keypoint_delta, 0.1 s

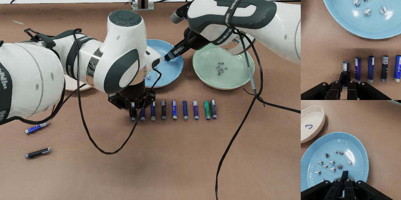R 66 821 716, -58 81 11, 56 30 77, 3. L -44 830 512, 2 100 -2, 100 -2 0, 12. Camera 854, 1 83 55, 100 -1 0

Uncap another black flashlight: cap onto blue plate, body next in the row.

R500500500503501504498499497 L498506508483501503508500503
